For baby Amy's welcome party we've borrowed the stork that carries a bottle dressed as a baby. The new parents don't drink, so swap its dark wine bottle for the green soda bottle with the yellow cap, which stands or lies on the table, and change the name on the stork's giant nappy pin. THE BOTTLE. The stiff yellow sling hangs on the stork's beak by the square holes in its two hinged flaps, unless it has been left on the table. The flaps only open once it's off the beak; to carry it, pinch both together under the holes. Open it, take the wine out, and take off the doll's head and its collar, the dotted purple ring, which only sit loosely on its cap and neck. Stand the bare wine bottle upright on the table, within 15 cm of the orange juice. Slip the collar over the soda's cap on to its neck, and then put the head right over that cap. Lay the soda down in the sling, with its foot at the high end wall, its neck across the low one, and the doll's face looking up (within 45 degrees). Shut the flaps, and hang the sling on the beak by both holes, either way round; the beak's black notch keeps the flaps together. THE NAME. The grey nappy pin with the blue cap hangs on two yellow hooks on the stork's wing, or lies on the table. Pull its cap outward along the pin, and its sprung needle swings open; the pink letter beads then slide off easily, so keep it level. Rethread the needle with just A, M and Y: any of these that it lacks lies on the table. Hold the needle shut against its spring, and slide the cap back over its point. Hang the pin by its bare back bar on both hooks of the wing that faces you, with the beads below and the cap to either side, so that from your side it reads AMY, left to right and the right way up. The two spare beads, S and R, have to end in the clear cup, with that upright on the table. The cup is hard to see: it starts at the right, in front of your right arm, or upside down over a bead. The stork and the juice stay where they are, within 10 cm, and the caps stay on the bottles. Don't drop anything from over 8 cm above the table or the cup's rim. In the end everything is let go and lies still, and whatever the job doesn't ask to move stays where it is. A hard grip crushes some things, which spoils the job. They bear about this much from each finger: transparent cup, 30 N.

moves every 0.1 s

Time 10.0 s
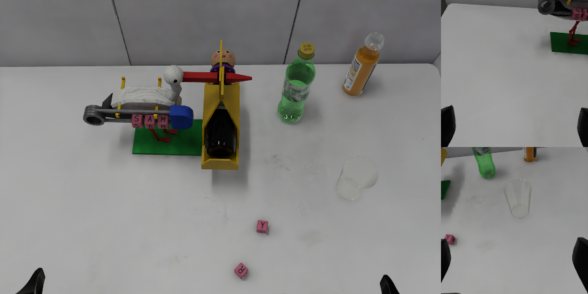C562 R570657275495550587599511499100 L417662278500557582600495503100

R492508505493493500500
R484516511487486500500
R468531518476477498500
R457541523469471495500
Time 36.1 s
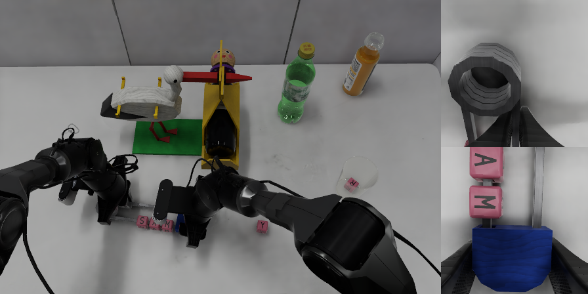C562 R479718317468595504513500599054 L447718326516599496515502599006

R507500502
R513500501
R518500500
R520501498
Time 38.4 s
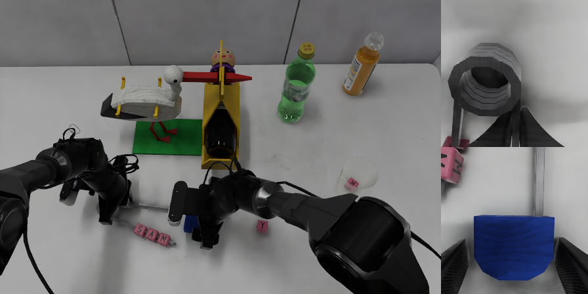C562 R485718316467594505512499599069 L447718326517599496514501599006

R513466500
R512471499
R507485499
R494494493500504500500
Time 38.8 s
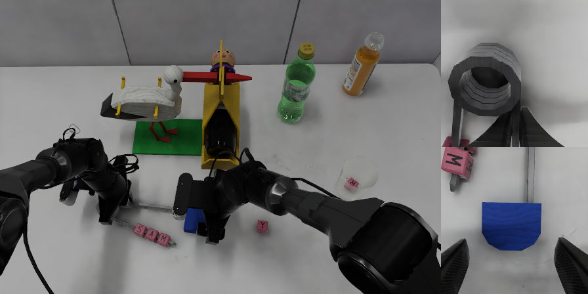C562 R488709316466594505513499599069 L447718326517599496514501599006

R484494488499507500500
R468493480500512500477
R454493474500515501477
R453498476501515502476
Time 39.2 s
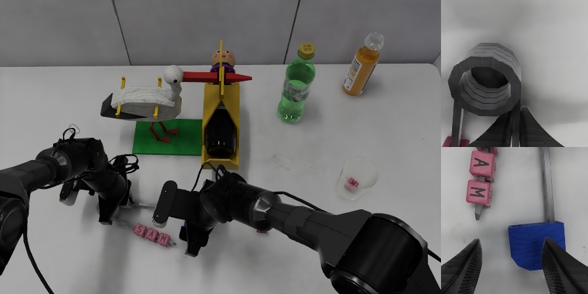C562 R479707310468594509526500597045 L447718326517599496514501599006

R460507480500513501486
R472511487500509501493
R479510494501507501500
R486506499502503502500
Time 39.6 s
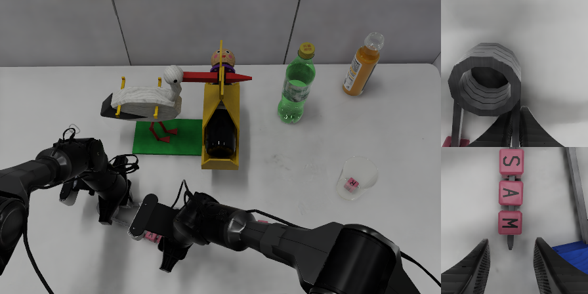C562 R472710305470595511535500594035 L447718326517599496514501599006

R489503501502501502500
R491501502
R492501501
R492501501
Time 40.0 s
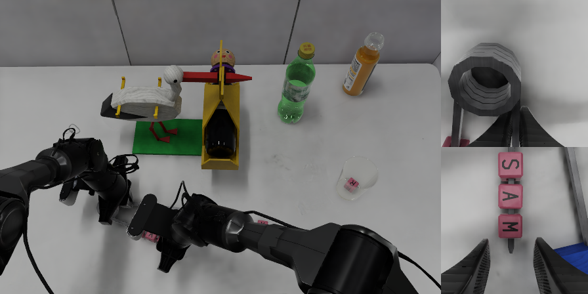C562 R472710305470595512537500593035 L447718326517599496514501599006

R492501502
R494501501
R496501500
R498500500
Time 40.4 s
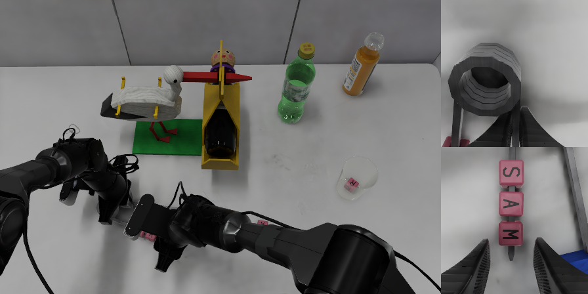C562 R470710305469594513536499593035 L447718326517599496514501599006

hold
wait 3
R497508501
R494516502
R493519503
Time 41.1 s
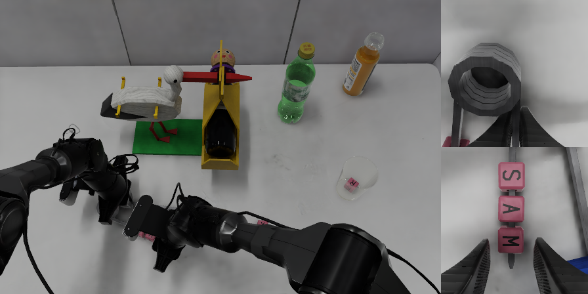C562 R469712306469594513536499593035 L447718326517599496514501599006

R493518502
R495511502
R496507501
R497503501
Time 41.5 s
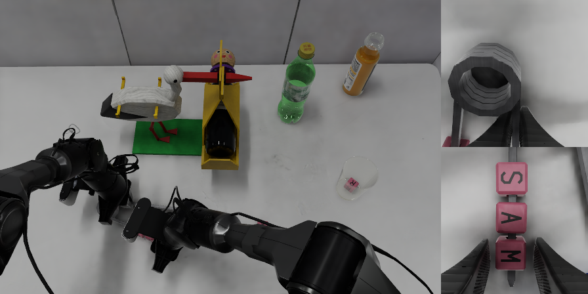C562 R468717306469594513536499593035 L447718326517599496514501599006

R498501500
hold
hold
R500499500500501501476
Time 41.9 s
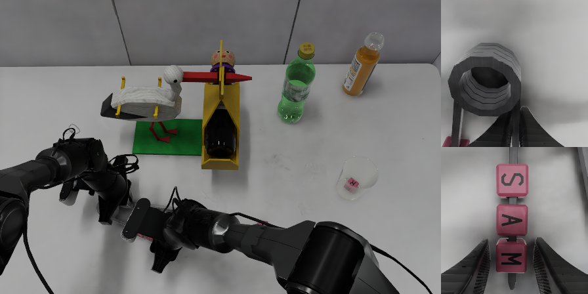C562 R467718306469594513536499593029 L447718326517599496514501599006

R500499500500501501476
R500500500500500500487
R501500499500500500489
R501500499500500500489
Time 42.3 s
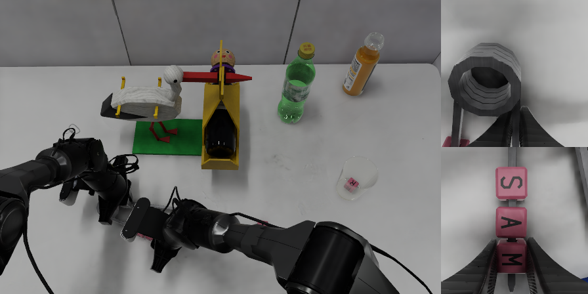C562 R467718306468594514537499593021 L447718326517599496514501599006

R501500499500500500489
R513501495
R524501490
R528501489
R526501489
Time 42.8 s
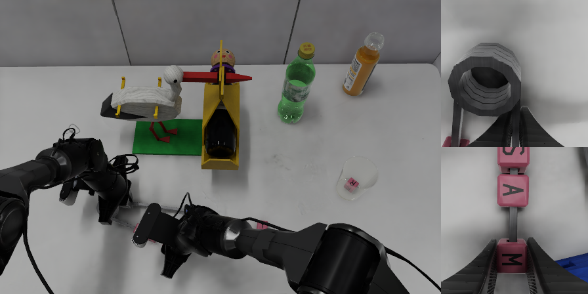C562 R473718304468594514536498593021 L447718326517599496514501599006

R519501492
R515501494
R507488492499498500490
R503476489499497500490
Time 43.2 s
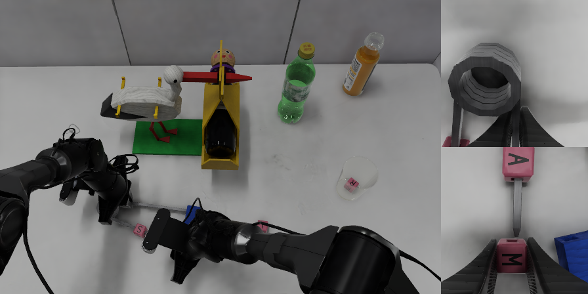C562 R476716301468594514535498594021 L447718326517599496514501599006

R481476479499490501490
R462482470499484501490
R453497466500481501490
R455510467500481500490
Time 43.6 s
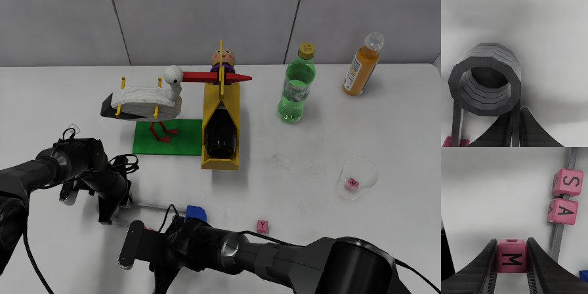C562 R464711293463593509519498598021 L447718326517599496514501599006

R474520479499488499490
R490522489498494498490
R499514497
R498506501
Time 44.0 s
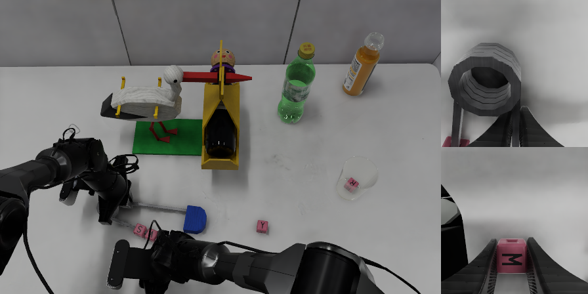C562 R461718288465594505510499599021 L447718326517599496514501599006

R497501502500501501515
R497500502500501502515
R497499502500501501510
R498500502
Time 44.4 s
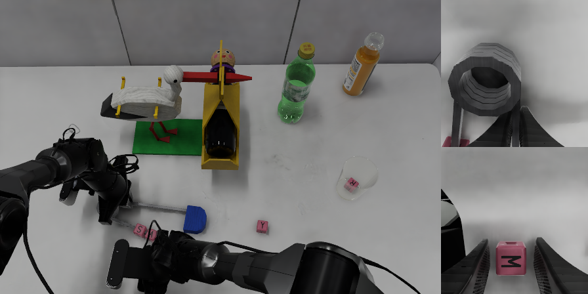C562 R460718289464593505511498599035 L447718326517599496514501599006

hold
hold
hold
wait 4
R505490499
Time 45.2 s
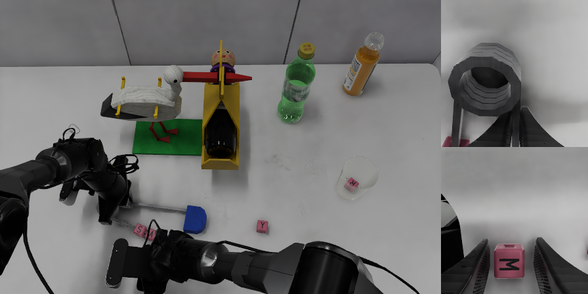C562 R460718289464593505511498599035 L447718326517599496514501599006

R509481499
R512473498
R515468498
R512475519500508504500
